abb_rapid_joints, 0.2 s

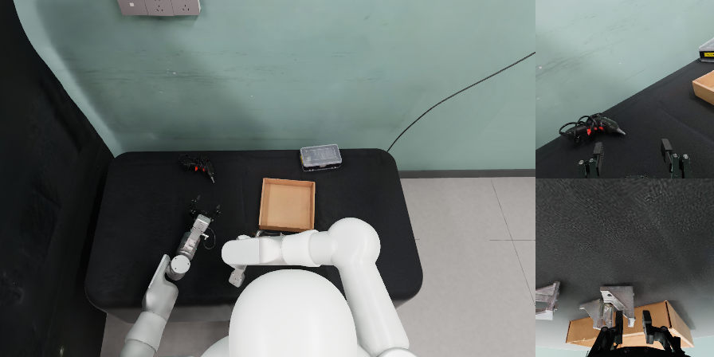R joints 92 -11 -128 -72 -5 35 67, 456 17 44, 44 -30 -85, 56 83 0, 23. L joints -11 34 26 -80 -14 -8 1, 579 224 96, 95 -30 -12, -32 -89 -33, 70. Camera -5 44 1288, 50 -3 -87, -3 -100 2
T_ROB_R: MoveAbsJ [91.9,-10.9,-127.6,-71.9,-5.3,34.9,67.1], vmax, fine, tool0;
T_ROB_R: g_MoveTo 23.0;
T_ROB_L: MoveAbsJ [-10.8,34.1,26.4,-80.1,-14.0,-7.7,1.0], vmax, fine, tool0;
T_ROB_L: g_MoveTo 69.8;

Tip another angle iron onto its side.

T_ROB_R: MoveAbsJ [90.9,-10.8,-128.0,-71.0,-5.7,34.5,66.6], vmax, fine, tool0;
T_ROB_R: g_MoveTo 24.3;
